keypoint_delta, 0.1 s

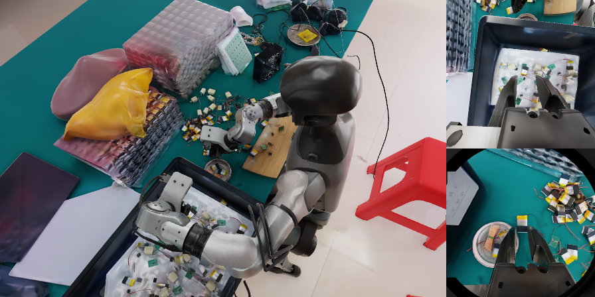R -35 823 471, -56 82 10, 15 -2 99, 17. L -104 718 250, 23 86 45, 90 0 -44, 30. Camera 867, 0 86 51, 100 0 0

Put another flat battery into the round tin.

R518499498506500476490501449 L500500500504500498496500502
